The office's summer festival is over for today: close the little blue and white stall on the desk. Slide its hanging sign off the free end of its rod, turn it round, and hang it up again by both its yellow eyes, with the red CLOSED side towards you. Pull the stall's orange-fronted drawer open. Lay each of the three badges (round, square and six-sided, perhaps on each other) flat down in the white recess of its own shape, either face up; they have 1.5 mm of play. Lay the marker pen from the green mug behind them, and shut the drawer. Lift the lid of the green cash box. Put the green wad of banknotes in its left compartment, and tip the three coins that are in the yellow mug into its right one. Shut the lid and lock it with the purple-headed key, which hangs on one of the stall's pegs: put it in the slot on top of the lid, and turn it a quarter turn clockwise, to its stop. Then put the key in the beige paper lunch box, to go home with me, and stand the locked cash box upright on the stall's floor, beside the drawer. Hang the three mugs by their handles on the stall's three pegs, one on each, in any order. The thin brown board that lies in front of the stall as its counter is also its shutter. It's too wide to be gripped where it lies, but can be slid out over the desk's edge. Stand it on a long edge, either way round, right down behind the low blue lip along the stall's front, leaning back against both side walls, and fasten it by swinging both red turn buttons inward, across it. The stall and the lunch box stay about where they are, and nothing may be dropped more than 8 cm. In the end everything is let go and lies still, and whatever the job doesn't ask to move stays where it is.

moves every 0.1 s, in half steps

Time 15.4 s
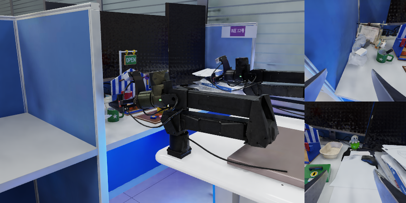C514 R578547588433510574572482567088 L469555465416522549552510585088

L501492528501502499500
L504482558503504500500
L501464571507504505500
L495458542511498506500
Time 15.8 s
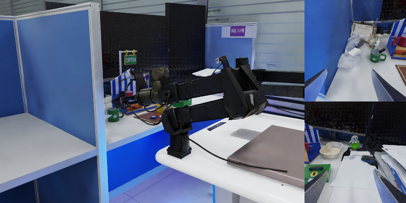C514 R578547588433510574572482567088 L470555474418525552556511582088

L496462544511498506500
L501466558508500503500
L501462574510504502500
L500456572511502503500
